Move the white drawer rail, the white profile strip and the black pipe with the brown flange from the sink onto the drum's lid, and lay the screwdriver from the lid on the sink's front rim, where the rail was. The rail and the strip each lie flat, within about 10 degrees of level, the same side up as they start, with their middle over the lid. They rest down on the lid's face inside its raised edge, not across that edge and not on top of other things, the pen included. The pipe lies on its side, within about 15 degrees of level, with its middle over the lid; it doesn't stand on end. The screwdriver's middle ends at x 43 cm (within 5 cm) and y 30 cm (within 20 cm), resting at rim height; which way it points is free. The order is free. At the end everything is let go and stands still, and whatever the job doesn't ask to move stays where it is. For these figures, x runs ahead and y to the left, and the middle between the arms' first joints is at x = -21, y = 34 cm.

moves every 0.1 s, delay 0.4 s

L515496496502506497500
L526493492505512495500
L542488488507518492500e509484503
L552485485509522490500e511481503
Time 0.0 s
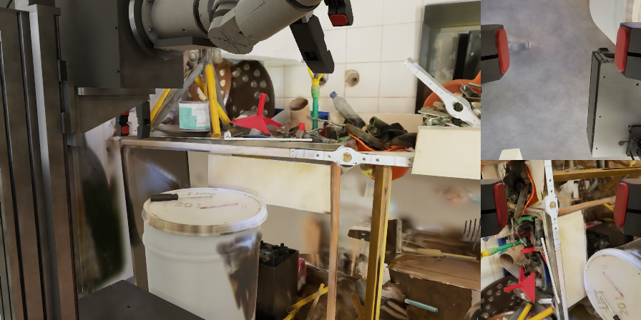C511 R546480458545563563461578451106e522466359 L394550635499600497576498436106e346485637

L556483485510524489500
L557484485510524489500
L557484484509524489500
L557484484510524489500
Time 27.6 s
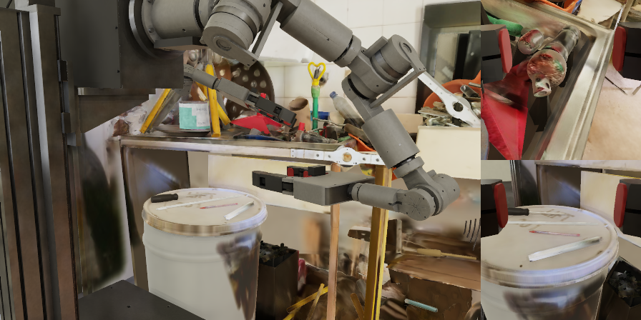C511 R524566527444506583583500556106e565501464 L546533611588540476482482403106e380488626

hold
hold
L504508503496498500493
L508516506492496501493
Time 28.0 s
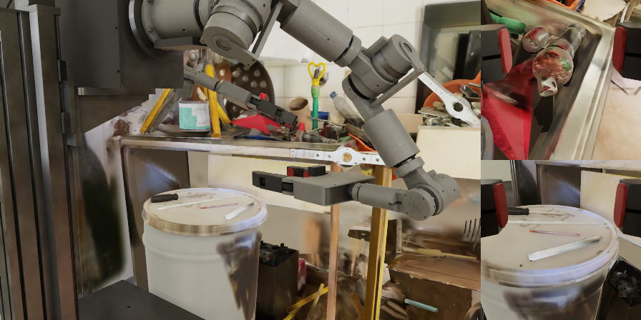C511 R524566527444507583583500556106e565501464 L547535613589540476482482403106e382491624

L510517501495498501490
L511515496
L511512494500500500514e513508485
L510511494500500500490e512507486
L507511495500500500496
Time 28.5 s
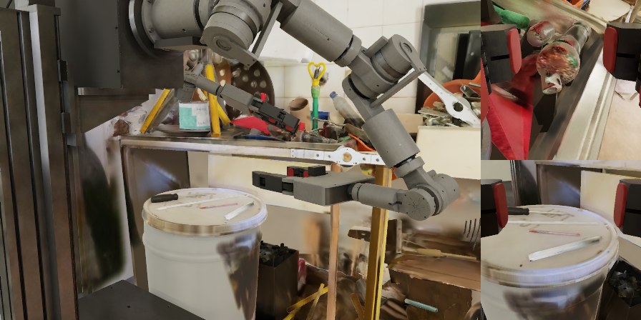C511 R524566527444507583583500556106e565501463 L549539614589539477486476404077e384493621

L506508497500500499509
L504506498
L503506498500500500493
L502504499500500500460
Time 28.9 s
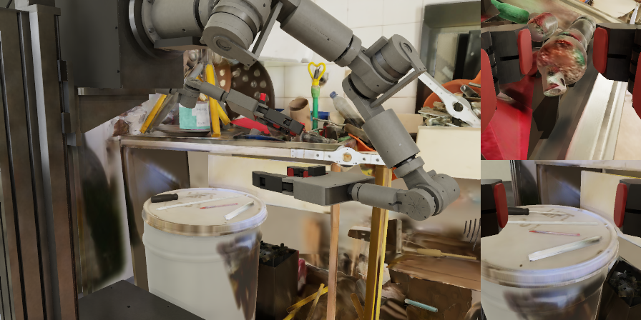C511 R524566527444507583583500556106e565501463 L554544612589539477486475404073e390496616

L500503500500500500460
L500502500500500500462
L500502500500500500483
L498492500500500500493
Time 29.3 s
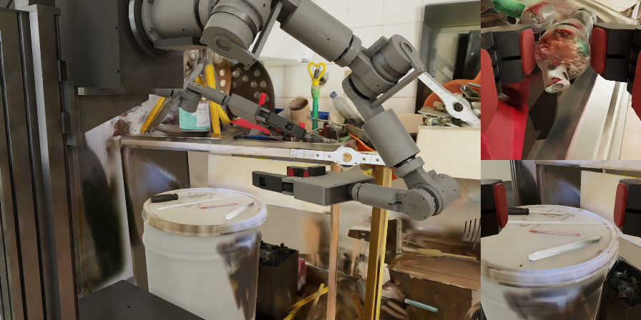C511 R524566527444507583583500556106e565501463 L555547611589539477485475404055e392497613

L496482500500500500494
L495479501500500500494
L495476503501501500493
L490467504504502498493
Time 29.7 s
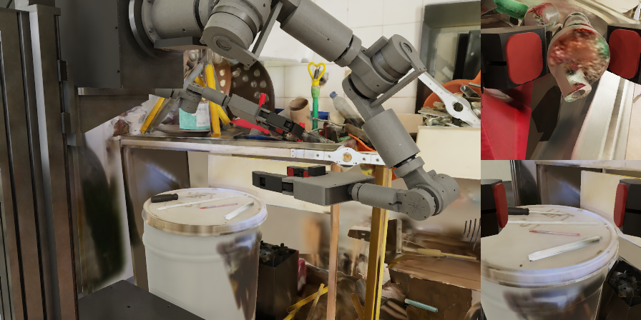C511 R524566527444507583583500556106e565501463 L555547611589538477486475404017e392497613

L486458504506502496494
L487462504505502496494
L489468504505502497494
L493483503503501498494
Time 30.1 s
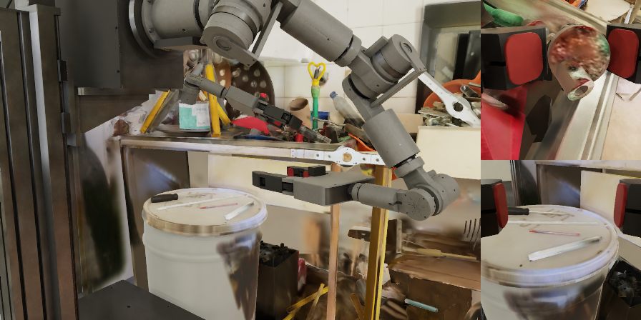C511 R524566527444507583583500556106e565501463 L553538611589539476484477404018e388494618

L498495502
hold
hold
hold
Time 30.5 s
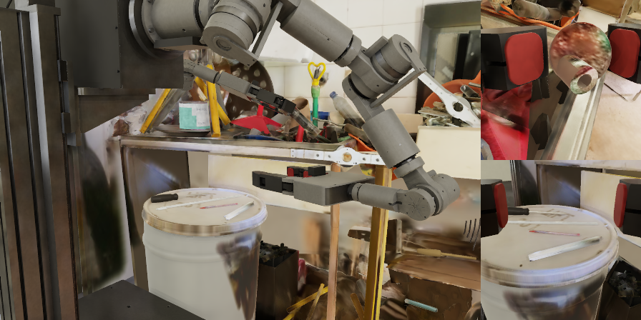C511 R524566527444507583583500556106e565501463 L547523612590536476480485403017e381490625

hold
L489493496504502499494
L477485492508505497494
L461484487509506494494
L448487481508506492494
L443497476503504492494e439535505
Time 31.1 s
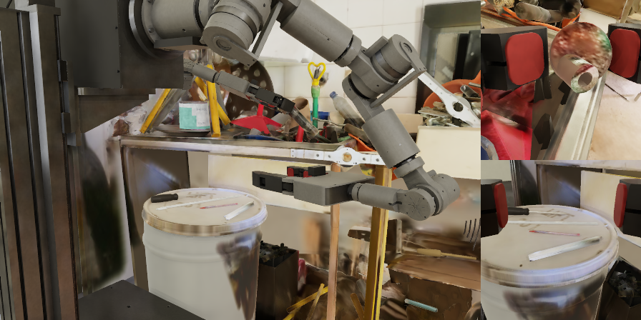C511 R524566527444507583583500556106e565501463 L546522612590536476479487403017e378491626

L442506474499502492494e437543495
L445518476497500492494
L447529475497498492494
L455542479498495493494
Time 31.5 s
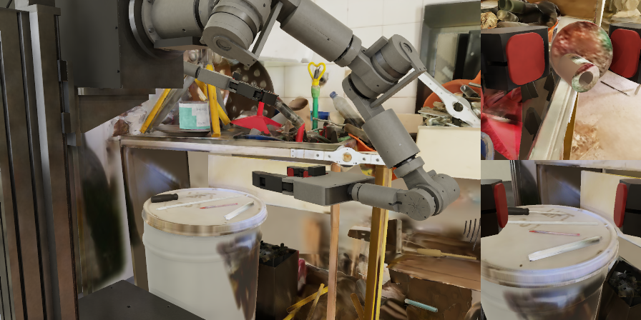C511 R524566527444507583583500556106e565501463 L529515603591530471470500405017e360496631

L463553483498493494494
L468558485497492495494
L471560486497491495494e467550402
L469558483498489496495e470535393
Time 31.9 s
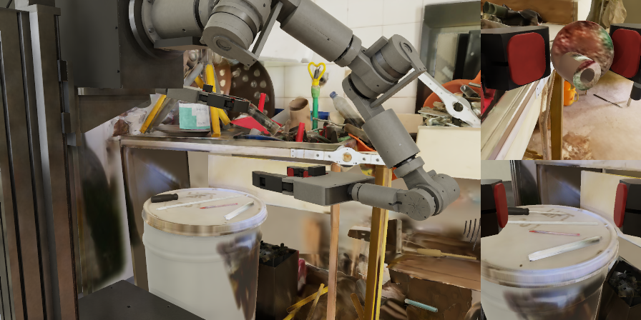C511 R524566527444507583583500556106e565501463 L506523593594517472471501404017e334517620

L467554479498487498494
L463547474498483501494
L459542470498480502494
L456538467498479504495
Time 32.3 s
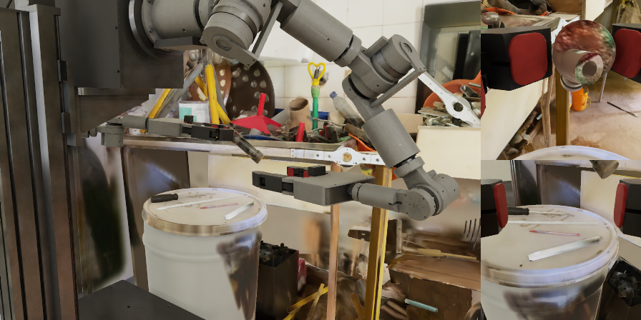C511 R524566527444507583583500556106e565501463 L493546588598508485484503401017e318538584

L454536465498478506495e520428374
L458535470497481508495e520431414
L462533479496484509495
L469534485496489509495
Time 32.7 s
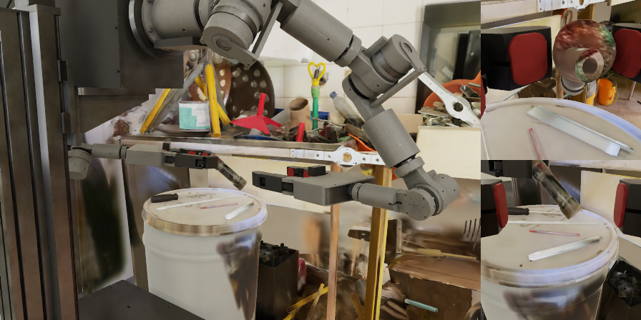C511 R524566527444507583583500556106e565501463 L477567577599509510510502401017e313535530

L476534491495492509495
L483532494496494508495
L486531495497495507495
L491525497498495505495
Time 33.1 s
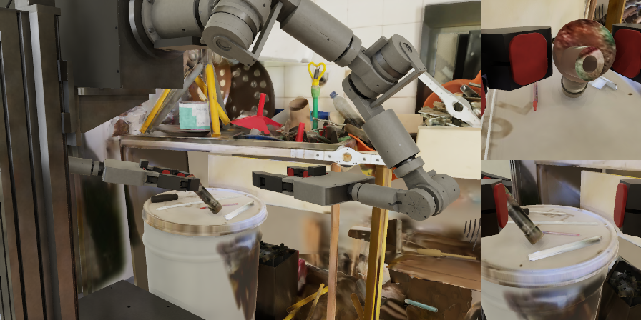C511 R524566527444507583583500556106e565501463 L460581565591521535535501406017e320511494

L494521498498496503496
L496518499498496502496
L498515499499496502496
L498508500
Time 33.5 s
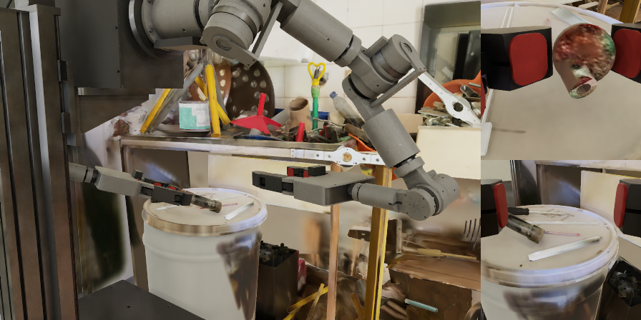C511 R524566527444507583583500556106e565501463 L453593563585532542544501410015e320506491

L499502501
hold
hold
hold
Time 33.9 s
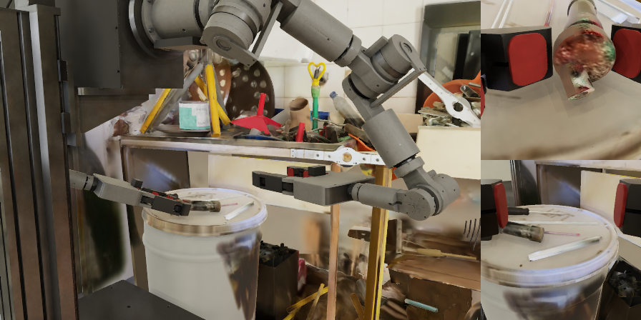C511 R524566527444507583583500556106e565501463 L451601562581536545548501413015e321508492

L500498500500500500540
L500497500500500500540
L500497499500500500540
L500497500500500500532e491503504
L500494500500500500540e489502505
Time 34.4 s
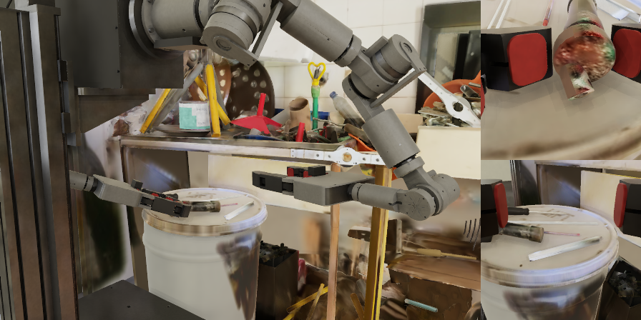C511 R524566527444507583583500556106e565501463 L451602562581537545549500413017e321508492

L499492499500500500511
L500484499500500500528
L500477500500500500511
L497475504500500500507
